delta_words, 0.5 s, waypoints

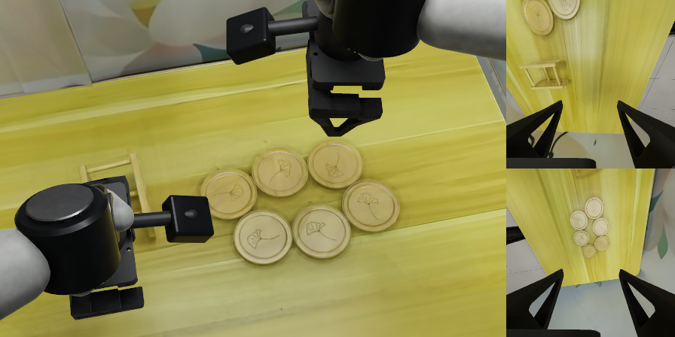R 82 595 418, -3 100 2, -2 -2 100, 89. L -151 695 264, -3 100 4, 20 4 -98, 89. Camera 868, 0 88 48, 100 0 0

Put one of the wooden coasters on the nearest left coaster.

R left 109 down 172 away 12 tipnear 1 cw 11 tipleft 3
